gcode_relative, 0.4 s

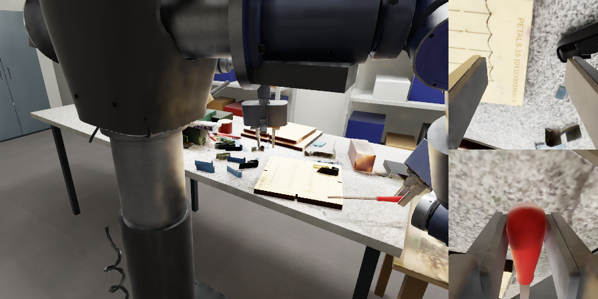R 444 -461 67, -16 38 -91, -89 -46 -3, 21. L 500 -4 112, 16 -4 -99, -30 95 -9, 46. Camera -393 -412 503, 76 51 -39, 56 -83 1

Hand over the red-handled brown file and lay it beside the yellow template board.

T1 G91 G1 X0.0 Y0.0 Z0.0 A0.0 B0.0 C0.0 S0.0
T2 G91 G1 X134.6 Y124.7 Z-32.6 A-0.2 B0.1 C41.5 S46.4
